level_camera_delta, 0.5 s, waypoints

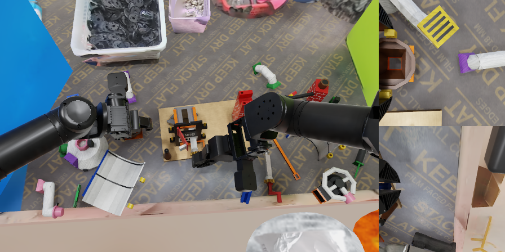R 26 813 259, -58 81 -5, -81 -58 -10, 10. L -180 826 372, -3 97 26, 99 0 13, 89. Camera 873, 0 91 42, 100 0 0

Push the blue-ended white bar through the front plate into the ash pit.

R498500510500500500490 L500500500500500500459
